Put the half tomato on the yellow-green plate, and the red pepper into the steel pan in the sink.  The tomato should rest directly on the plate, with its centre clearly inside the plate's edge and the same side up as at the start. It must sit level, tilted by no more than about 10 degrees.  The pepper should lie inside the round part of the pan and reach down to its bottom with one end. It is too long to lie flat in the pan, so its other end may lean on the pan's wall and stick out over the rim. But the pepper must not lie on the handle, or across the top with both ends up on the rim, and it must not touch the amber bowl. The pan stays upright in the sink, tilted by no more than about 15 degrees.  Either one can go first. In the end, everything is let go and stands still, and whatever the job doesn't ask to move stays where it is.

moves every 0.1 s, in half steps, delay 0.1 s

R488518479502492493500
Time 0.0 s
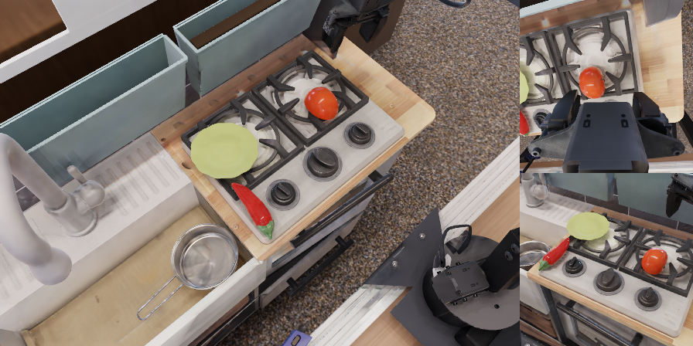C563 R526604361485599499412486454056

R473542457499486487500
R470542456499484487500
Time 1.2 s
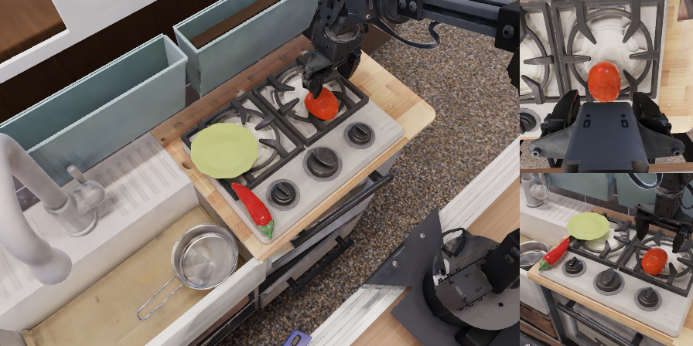C563 R520617352497600503420499440056

R500528494
R500522494
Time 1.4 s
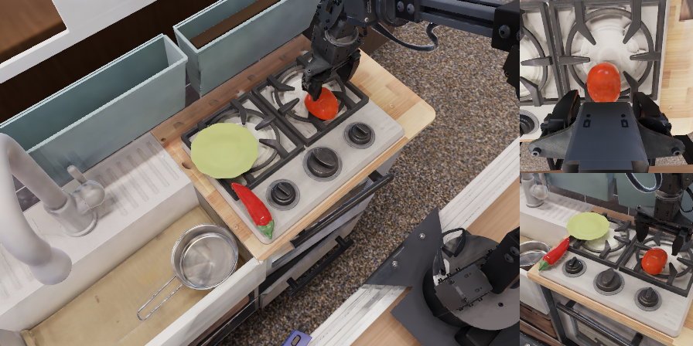C563 R520618352497600503420499440056

R499516492
R500514494
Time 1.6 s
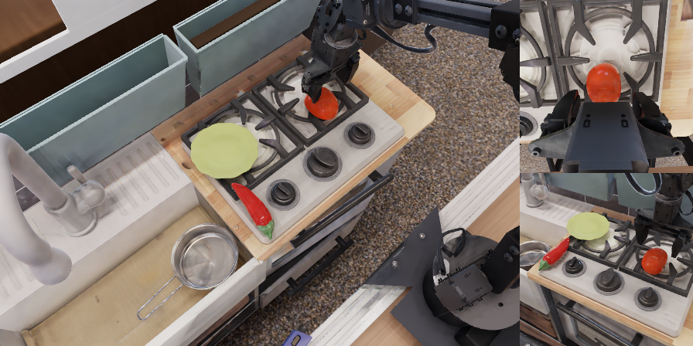C563 R520619352497600502420499440056

R500514494
R500512494
R500514494
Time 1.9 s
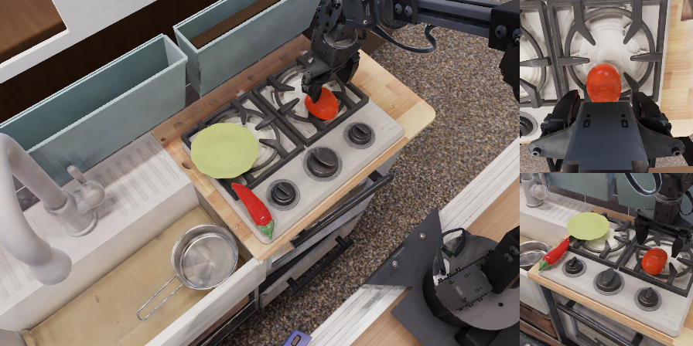C563 R520619352497600502420499440056

R498510494
R499506496
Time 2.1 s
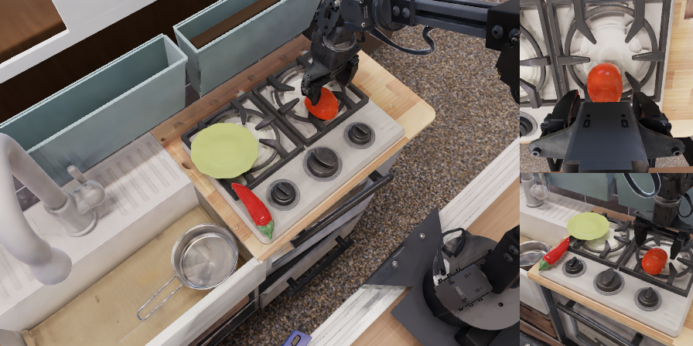C563 R520620352498600501420499440056

hold
hold
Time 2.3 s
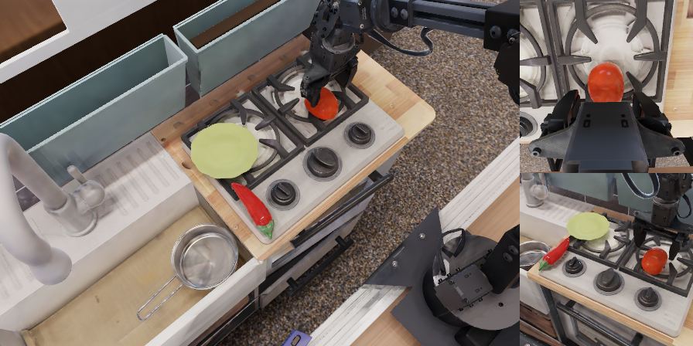C563 R520621352498600501420499440056

hold
R500514500
R499528498
R499534498
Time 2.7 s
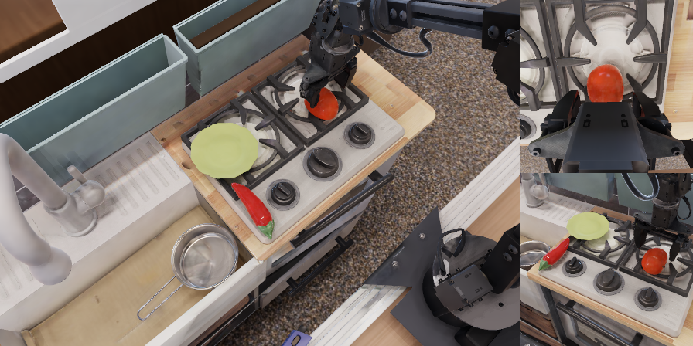C563 R520622352498600502420499440056

R501536497
R499528498
